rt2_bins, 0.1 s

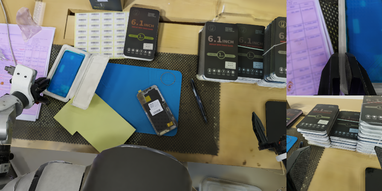R 232 -278 139, 88 37 -30, 37 -93 -6, 82. L 216 334 20, 69 -13 -71, -16 -99 2, 6. Camera 110 13 690, 18 4 -98, 21 -98 0

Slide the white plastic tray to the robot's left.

0 128 128 128 128 128 128 0 128 128 128 128 129 128 255
